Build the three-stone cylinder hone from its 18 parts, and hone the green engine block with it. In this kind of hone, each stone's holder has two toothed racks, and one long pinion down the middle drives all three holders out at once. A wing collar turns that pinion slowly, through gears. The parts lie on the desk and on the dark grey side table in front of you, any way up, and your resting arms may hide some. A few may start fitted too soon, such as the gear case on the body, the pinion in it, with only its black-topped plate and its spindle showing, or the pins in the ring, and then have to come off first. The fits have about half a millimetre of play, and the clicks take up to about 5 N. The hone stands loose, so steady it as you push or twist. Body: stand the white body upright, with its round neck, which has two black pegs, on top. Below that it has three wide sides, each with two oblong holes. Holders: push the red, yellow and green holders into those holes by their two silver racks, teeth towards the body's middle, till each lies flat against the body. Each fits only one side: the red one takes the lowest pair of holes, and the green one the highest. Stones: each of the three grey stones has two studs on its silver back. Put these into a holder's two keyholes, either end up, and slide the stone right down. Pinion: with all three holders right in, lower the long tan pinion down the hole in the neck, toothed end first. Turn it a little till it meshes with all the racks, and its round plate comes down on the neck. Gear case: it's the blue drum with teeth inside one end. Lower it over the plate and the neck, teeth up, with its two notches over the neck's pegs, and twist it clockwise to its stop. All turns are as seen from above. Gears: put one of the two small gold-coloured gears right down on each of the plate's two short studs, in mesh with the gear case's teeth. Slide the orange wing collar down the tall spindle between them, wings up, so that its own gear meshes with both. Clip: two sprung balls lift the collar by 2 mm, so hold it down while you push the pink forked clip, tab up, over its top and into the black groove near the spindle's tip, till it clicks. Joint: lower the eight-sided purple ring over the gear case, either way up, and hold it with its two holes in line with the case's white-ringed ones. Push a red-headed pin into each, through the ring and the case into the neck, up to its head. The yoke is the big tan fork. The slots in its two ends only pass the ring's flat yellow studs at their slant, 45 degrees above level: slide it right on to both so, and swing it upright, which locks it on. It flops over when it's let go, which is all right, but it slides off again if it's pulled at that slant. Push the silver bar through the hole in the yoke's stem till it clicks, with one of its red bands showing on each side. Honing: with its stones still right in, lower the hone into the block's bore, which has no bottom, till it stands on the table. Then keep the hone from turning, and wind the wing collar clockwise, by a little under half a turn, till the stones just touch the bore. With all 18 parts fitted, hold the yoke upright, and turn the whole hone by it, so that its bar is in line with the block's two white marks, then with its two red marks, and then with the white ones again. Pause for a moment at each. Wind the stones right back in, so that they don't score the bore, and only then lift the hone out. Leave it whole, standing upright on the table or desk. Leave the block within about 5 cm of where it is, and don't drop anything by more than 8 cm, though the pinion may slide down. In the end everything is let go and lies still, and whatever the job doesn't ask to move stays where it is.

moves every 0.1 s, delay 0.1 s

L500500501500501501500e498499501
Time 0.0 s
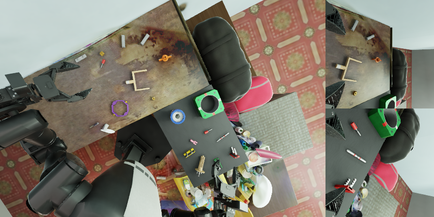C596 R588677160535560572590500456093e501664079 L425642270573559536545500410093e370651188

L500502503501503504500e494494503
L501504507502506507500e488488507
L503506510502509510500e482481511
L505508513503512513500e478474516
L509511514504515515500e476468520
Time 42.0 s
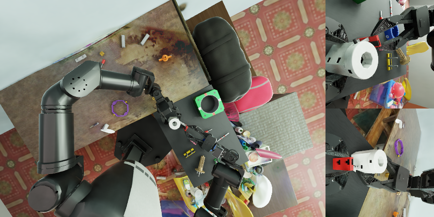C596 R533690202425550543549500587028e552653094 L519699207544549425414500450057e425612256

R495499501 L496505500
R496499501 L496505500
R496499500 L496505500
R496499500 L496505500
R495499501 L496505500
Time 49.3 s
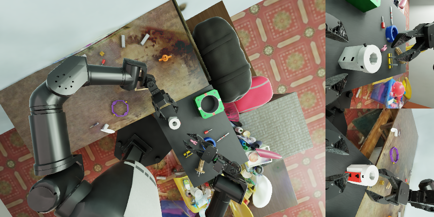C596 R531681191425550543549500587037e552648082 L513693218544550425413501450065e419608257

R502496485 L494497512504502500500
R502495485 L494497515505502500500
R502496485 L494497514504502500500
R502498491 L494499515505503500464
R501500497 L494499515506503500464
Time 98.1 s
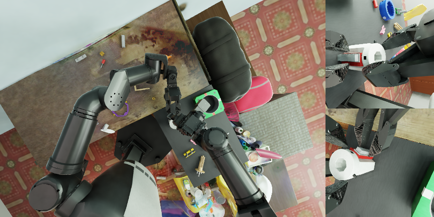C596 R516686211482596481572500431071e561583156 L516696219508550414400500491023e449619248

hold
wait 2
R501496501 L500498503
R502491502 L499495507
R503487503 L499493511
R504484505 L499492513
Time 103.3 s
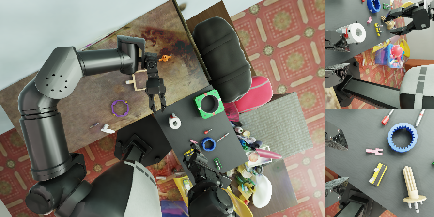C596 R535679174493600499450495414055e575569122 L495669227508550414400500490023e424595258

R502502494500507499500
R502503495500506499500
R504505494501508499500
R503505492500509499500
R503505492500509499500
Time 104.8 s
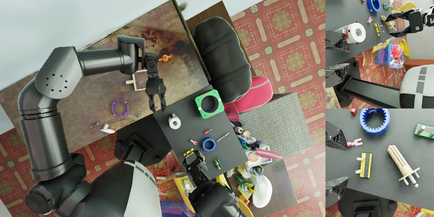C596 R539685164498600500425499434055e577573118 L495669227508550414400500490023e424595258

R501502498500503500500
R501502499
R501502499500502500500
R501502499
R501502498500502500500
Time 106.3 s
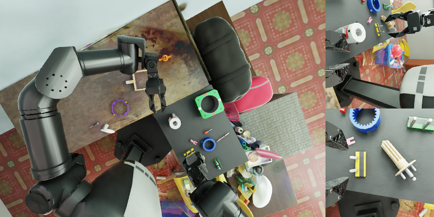C596 R540688161500600500419500441055e578575117 L495669227508550414400500490023e424595258

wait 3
R500508501
R500517501
R499522499
R499522498
R499519499
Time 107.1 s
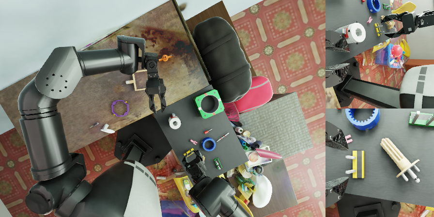C596 R540694162500600501419500442055e578578118 L495669227508550414400500490023e424595258

R499516499
R500509500500501500460
R500503500500501500460
R500500500500500500460
R500500500500500500462
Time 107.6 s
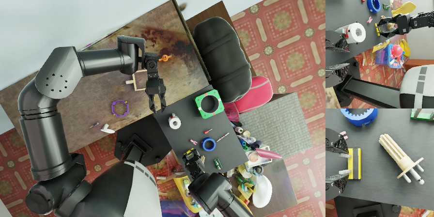C596 R540699161499600500418500443039e579582120 L495669227508550414400500490023e424595258

R500500500500500500462
R500500500500500500462
R500494500
R500488500
R500477502
R500470503
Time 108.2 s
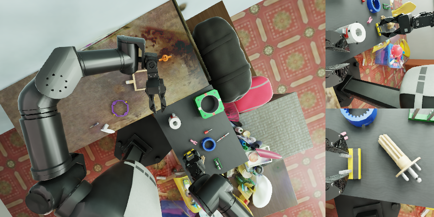C596 R540696161499600499418499443039e579580119 L495669227508550414400500490023e424595258

R500469504
R500470503
R500482503
R501493503e497491500
hold
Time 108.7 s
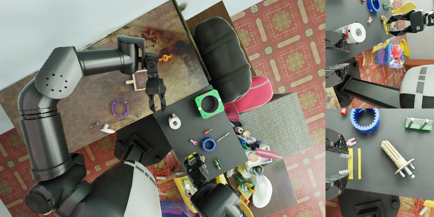C596 R540685161499600500418500443039e577573116 L495669227508550414400500490023e424595258

hold
hold
hold
R495495503500500501490 L502499501501499498520
R492491506501502503490 L503499502501497497520
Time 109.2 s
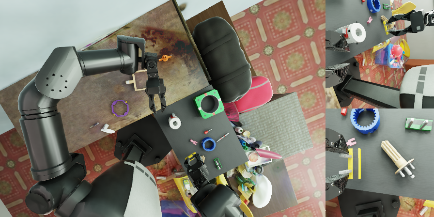C596 R540684161499600500418499443039e577571116 L495669227509550414401500490025e424594258

R491490508501503503490 L502499503501497497516
R492490508501503503490 L501499503501497497506
R494491508501502502490 L502499502500497497500
R493491508502503503490 L502499502500497497500
R492490508502503503490 L502500502501496497500
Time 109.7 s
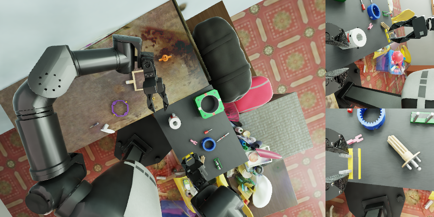C596 R535680164494600501416495446039e576569116 L497668228517550415401506484043e420594258

R492489508501503503490 L502500503501496497500
R492489509501503503490 L502499503500497497500
R492489509501503503490 L502499503500497497500
R492489508501503503490 L502500502501496497500
R492490509502503503490 L502499502501496497500
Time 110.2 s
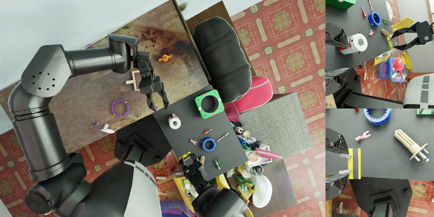C596 R530675167488599503414491450039e575567116 L498668230525550417403512478043e417594258

R491490508502503503490 L502499503500496497500
R491489508501503503490 L502500503500496497500
R493489509501503503490 L501500502501497497500
R492489509502503503490 L501500502501497497500
R491489508502503504490 L503499503501496497500
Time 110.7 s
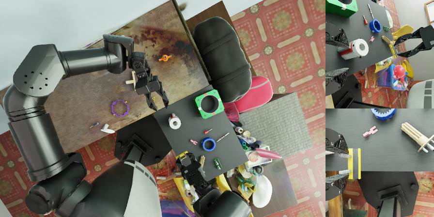C596 R525670170482598505412487454039e575565115 L499668231533550420406518472043e413594258

R492489508501503503490 L502499503500496497500
R492489509501503503490 L502499503500497497500
R493490509501503503490 L502500502501497497500
R493491508501503503490 L502500502501496497500
R493490509501503503490 L502498502500496497500
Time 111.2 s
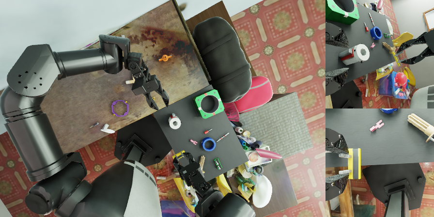C596 R521665173477597507411482458039e574563115 L501667232541549423409524466043e409594257

R492489509501503503490 L502499503500496497500
R492489510502503503490 L502499503501497497500
R492490510502504503490 L502500503501497497500
R492490509501504504490 L503499503501496497500
R493489509501503504490 L502499502500496497500
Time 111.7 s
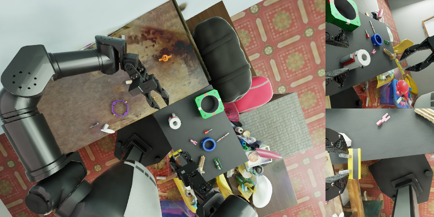C596 R516661176471595510410477463039e573562115 L502667234549547427413530461043e406595257

R494490509501503503490 L502499502500497497500
R494491509501503502490 L502499502500497497500
R494491510501504503490 L502499502501497497500
R493490511501504503490 L502499503501496497500
R493489511501504503490 L503498503500496496500
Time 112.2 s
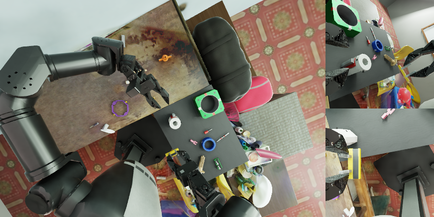C596 R512656180466593512410471468039e573561115 L503667235556545431417535456043e403595256

R493489510501504503490 L503498503501496496500
R494490511501504504490 L503500503501496497500
R494490511501503504490 L503499503500496497500
R495492509501503503490 L502499502500497497500
R494492508501503503490 L501499502501498497500
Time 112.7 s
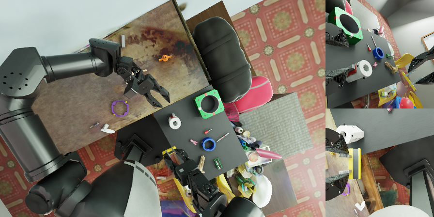C596 R508651184461591515410466473039e572559116 L505666237564542435423540450043e399596255

R494491510501504503490 L503499502501497497500
R494490511501504503490 L503499503500496497500
R494490511501504503490 L502499502500496497500
R494490512501504503490 L502499503501496497500
R494490511501504504490 L503499503501496497500
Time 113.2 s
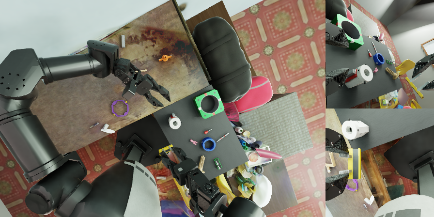C596 R504647188456588519411461478039e572559116 L506665239570539440429545446043e397597255

R494490511501504504490 L503499503501496496500
R496492509501503503490 L502500501500497497500
R496492509501503502490 L502499501500497498500
R495490510500504503490 L503499503501497497500
R495489512500505504490 L503499504501496496500
